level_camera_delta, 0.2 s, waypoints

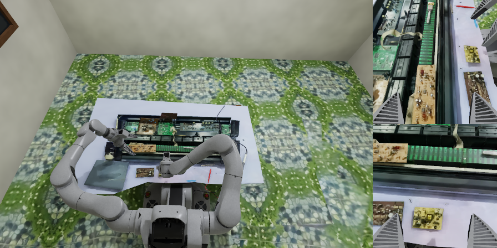R -107 1293 490, -8 93 37, 100 6 7, 119. L -333 1231 623, 54 84 6, 2 6 -100, 118. Camera 1416, 2 84 55, 100 -2 0

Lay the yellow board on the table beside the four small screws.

done
